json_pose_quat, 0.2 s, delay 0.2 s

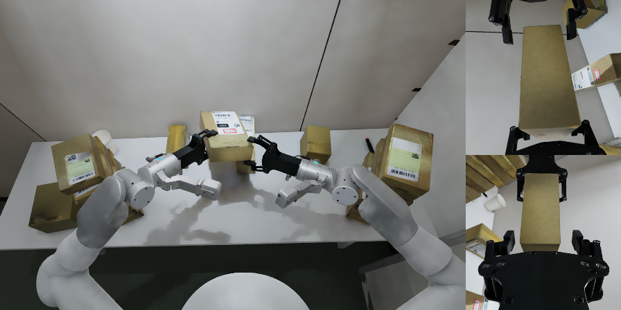R 473 -17 408, 40 92 -3, 38 -13 92, 70. L 506 94 407, 70 -60 -38, -38 13 -92, 48. Camera 105 -3 1030, 50 5 -87, 2 -100 -4
{"right": {"position": [0.473, -0.017, 0.408], "rotation": [0.000, -0.287, -0.659, -0.696], "gripper": 0.070}, "left": {"position": [0.506, 0.094, 0.407], "rotation": [0.195, -0.403, 0.725, -0.523], "gripper": 0.048}}

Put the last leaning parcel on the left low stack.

{"right": {"position": [0.452, -0.068, 0.410], "rotation": [0.000, -0.287, -0.659, -0.695], "gripper": 0.071}, "left": {"position": [0.504, 0.115, 0.412], "rotation": [0.203, -0.412, 0.722, -0.517], "gripper": 0.002}}
